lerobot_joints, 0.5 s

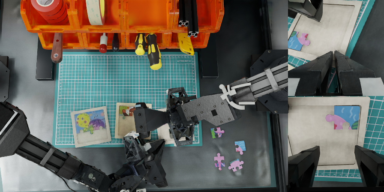R joints 19 14 24 -3 55 14, -110 -128 36, 5 -2 -100, 99 11 5, 42. L joints -35 47 -10 74 58 -98, -181 -83 19, 50 -69 -52, -86 -42 -28, 0. Camera -186 -10 790, 19 -3 -98, -2 -100 3
{"right_j1.pos": 19.3, "right_j2.pos": 13.7, "right_j3.pos": 23.5, "right_j4.pos": -2.6, "right_j5.pos": 54.5, "right_j6.pos": 14.4, "right_grip.pos": 75, "left_j1.pos": -35.2, "left_j2.pos": 47.0, "left_j3.pos": -10.3, "left_j4.pos": 73.7, "left_j5.pos": 58.1, "left_j6.pos": -97.9, "left_grip.pos": 0}

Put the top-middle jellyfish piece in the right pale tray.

{"right_j1.pos": 30.5, "right_j2.pos": 3.1, "right_j3.pos": 36.0, "right_j4.pos": -1.6, "right_j5.pos": 51.8, "right_j6.pos": 20.8, "right_grip.pos": 74, "left_j1.pos": -35.2, "left_j2.pos": 47.2, "left_j3.pos": -10.1, "left_j4.pos": 73.0, "left_j5.pos": 57.7, "left_j6.pos": -97.7, "left_grip.pos": 0}
